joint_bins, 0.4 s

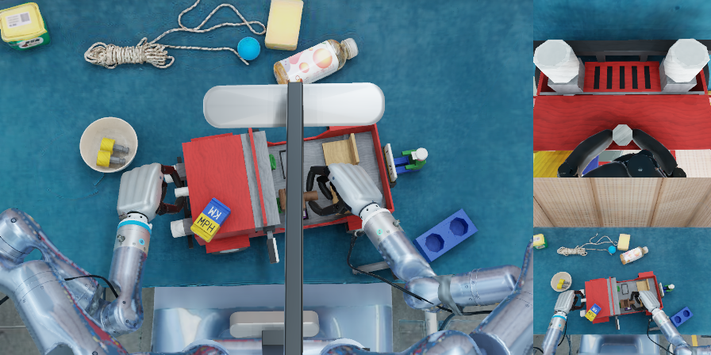R joints 36 -88 7 -109 -53 58 -14, 324 -67 113, -15 93 -35, 99 16 0, 16, tips -29 100 107, -50 113 131, -53 87 95, -55 85 65, -70 83 53. L joints -49 -88 9 -122 32 99 15, 328 178 122, 13 -78 -62, 99 16 1, 16, tips 19 102 111, 43 112 135, 38 76 82, 48 75 63, 62 70 51. Camera 49 14 1346, 25 0 -97, 0 -100 0

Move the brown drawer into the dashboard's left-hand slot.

131 122 129 127 134 133 121 0 128 128 128 128 128 128 128 128 128 128 128 128 128 128 128 128 128 128 128 128 128 128 0 128 128 128 128 128 128 128 128 128 128 128 128 128 128 128
